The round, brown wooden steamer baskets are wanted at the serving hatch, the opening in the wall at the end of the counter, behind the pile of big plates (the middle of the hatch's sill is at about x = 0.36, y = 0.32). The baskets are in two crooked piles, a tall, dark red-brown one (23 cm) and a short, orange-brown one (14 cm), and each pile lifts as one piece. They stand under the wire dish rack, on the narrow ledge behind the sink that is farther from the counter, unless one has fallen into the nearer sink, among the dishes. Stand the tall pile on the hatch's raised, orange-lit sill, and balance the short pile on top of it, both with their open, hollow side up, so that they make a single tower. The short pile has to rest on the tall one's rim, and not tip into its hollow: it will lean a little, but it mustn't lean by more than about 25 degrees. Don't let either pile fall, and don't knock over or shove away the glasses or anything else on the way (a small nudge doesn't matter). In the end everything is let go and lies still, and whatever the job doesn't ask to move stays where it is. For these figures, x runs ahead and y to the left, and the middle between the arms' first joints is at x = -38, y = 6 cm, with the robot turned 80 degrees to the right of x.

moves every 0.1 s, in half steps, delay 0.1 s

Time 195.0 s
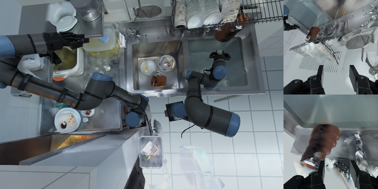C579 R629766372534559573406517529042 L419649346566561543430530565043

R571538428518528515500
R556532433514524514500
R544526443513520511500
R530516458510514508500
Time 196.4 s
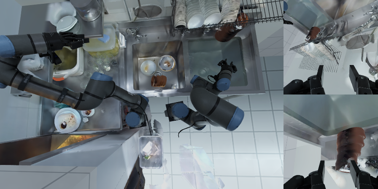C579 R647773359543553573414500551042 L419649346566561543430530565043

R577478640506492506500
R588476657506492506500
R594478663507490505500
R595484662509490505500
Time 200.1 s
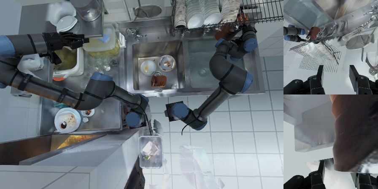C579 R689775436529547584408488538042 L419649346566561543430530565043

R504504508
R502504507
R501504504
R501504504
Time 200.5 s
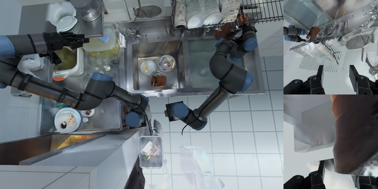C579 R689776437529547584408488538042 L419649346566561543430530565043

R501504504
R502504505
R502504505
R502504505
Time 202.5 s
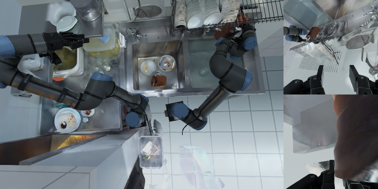C579 R690777439529547584409488538013 L419649346566561543430530565043

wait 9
R500498500
R500494500
R500486500
R500478500
R499470502
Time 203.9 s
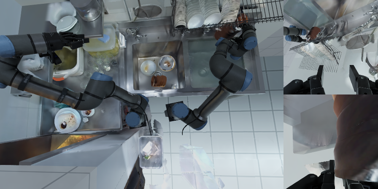C579 R690777439529548583409487539013 L419649346566561543430530565043

R499466502
R500474500
R502482501
R502490501
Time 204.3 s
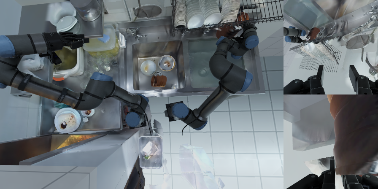C579 R690774439529548583409487539011 L419649346566561543430530565043

R502490501
R500492500
R500492500
R500492500
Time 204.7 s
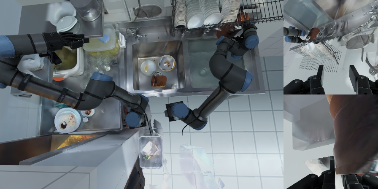C579 R690773439529547583409487539011 L419649346566561543430530565043

R500494500
hold
hold
hold
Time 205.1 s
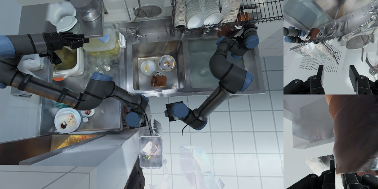C579 R690772439529547583409487539011 L419649346566561543430530565043

hold
R501498492
R502492471
R503482437500504500490
R503474403500508500490
R498466374500510500490
R493464349500510500490
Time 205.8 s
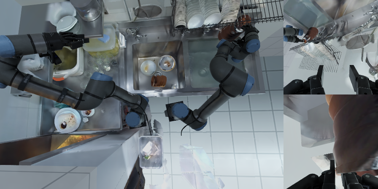C579 R690769427531547583410487541011 L419649346566561543430530565043

R484464326500512500490
R472468311500512500490
R459472300500514500490
R445480298500514500490
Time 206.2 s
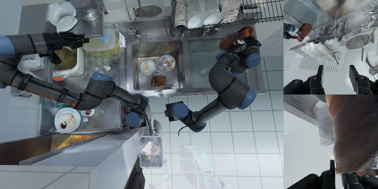C579 R686763396537547580413487548011 L419649346566561543430530565043

R434488298500514500490
R427496306500512500490
R421504317500512500490
R420510338500512500490
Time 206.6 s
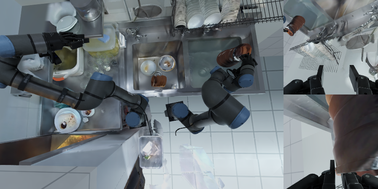C579 R674761359544547577418487555011 L419649346566561543430530565043

R423512360500510500490
R435514385500508500490
R447512415
R468510448500504500490
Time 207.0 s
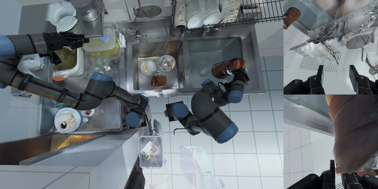C579 R661763335548547574421487560011 L419649346566561543430530565043

R487504478
R498504495
hold
hold
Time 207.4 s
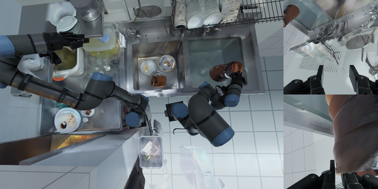C579 R658763330550547573422487561011 L419649346566561543430530565043

hold
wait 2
R495500507498498499490
R480496525500494500490
R456492550500486500490
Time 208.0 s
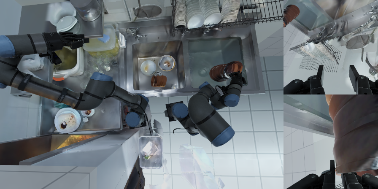C579 R658764331549547573421487561011 L419649346566561543430530565043

R430488577501476503490
R404486597499468502490
R377482613499462502490
R349478620499458502490
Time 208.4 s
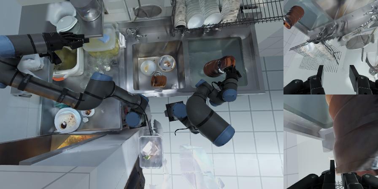C579 R644762345537547580413486548011 L419649346566561543430530565043

R324478618499452502490
R301478611499448502490
R282478598499444502490
R263478581499442504490
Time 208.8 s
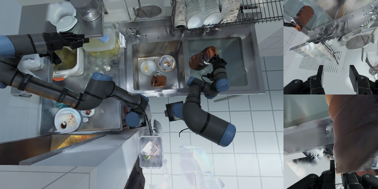C579 R612758366510548587403485520011 L419649346566561543430530565043

R252478558499440504490
R246480534499438504490
R246480509499438504490
R253482484497438503490
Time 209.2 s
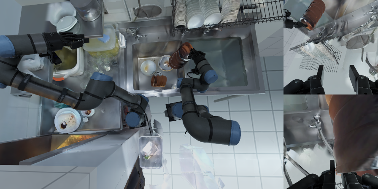C579 R567754376476549584403483482011 L419649346566561543430530565043

R266484461497440503490
R281486441497442501490
R300488424497446501490
R322490415497450501490
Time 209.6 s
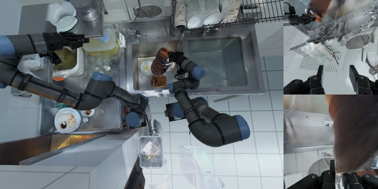C579 R525751369446549568417481448011 L419649346566561543430530565043

R347492411497454501490
R372494414497458501490
R396494418498464499490
R421496431498470499490
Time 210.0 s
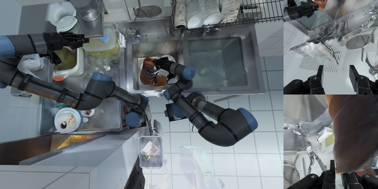C579 R497750353429550549435480427011 L419649346566561543430530565043

R442496447500478500490
R467498467499486502490
R486500485
R497500497
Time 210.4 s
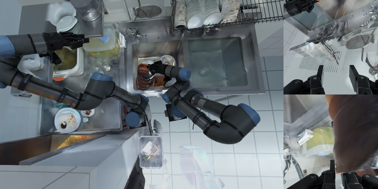C579 R487749344423550540445479419011 L419649346566561543430530565043

hold
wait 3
L494506498498500499500
L479522488494494500500
L456548474486488503500
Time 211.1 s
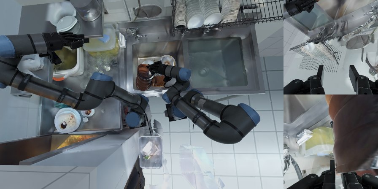C579 R487749344423550539445479419011 L418650346566561543430530565043

L433574455476480508500
L413596439468472512500
L396616422463464514500
L385632406459456515500
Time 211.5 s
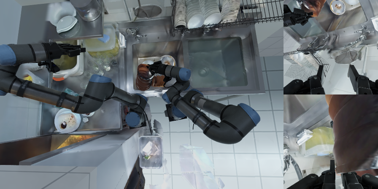C579 R487749344423550539445479419011 L405664338557571541421535550043

L378646390456452516500
L375654374453444517500
L375656362453440519500
L383652352453434519500
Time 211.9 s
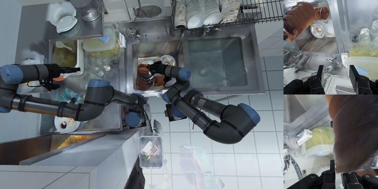C579 R487749344423550539445479419011 L383691318537587533407535512043

L391648346455432520500
L407638344459432519500
L421628346461434520500
L437610354466438518500
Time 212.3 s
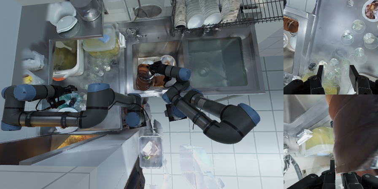C579 R487749344423550539445479419011 L364718290514597518409520464043

L452594372471444517500
L466574392478452515500
L478554418483464513500
L487532447489478507500
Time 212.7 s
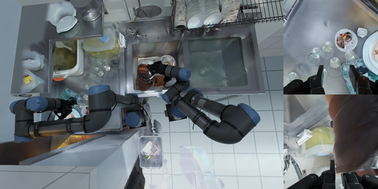C579 R487749344423550539445479419011 L355734268500600503425502434043

L495514477495490502500
L500502494
hold
hold
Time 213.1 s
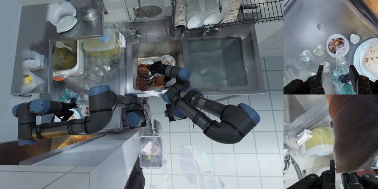C579 R487749344423550539445479419011 L354737263498600500430498428043

hold
R491498501501498498490
R464490506499490496490
R422482515499478491490
R379476523500466489490
R344476525500458487490
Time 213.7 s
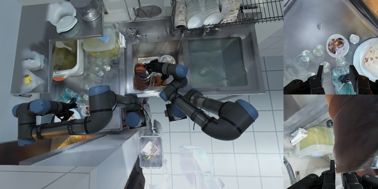C579 R478747346421552533452481415011 L354737263498600500430498428043

R313484524499450485490
R289494520498444487490
R275510513498440489490
R270530502499438491490
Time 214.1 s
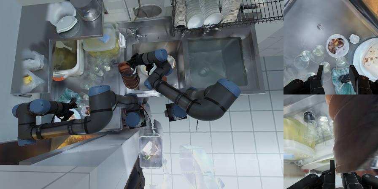C579 R444744350420559507479483404011 L354737263498600499430498428043

R269546492498438493490
R280562481497442497490
R300572471494448498490
R328576464494454500490
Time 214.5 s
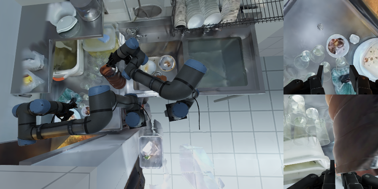C579 R403752349425562476516482403011 L354737263498600499430498428043

R360570465495462502490
R396558469495470502490
R437538480497482501490
R474518491498492499490
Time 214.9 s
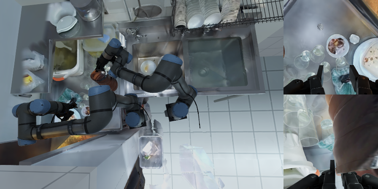C579 R378764343432560458537480410011 L354737263498600499430498428043

R495506496
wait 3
R501504498
R501506498
R500506500
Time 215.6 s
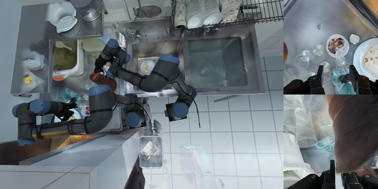C579 R376765342433560457539479410011 L354737263498600499430498428043

R500508500
R500506500
R500506500
R503506499
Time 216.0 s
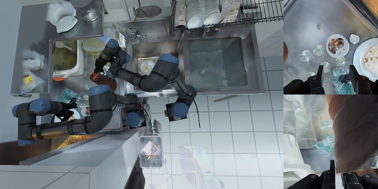C579 R376766342433560457539479410011 L354737263498600499430498428043

R503508499
R501508498
R500504500
R500506500
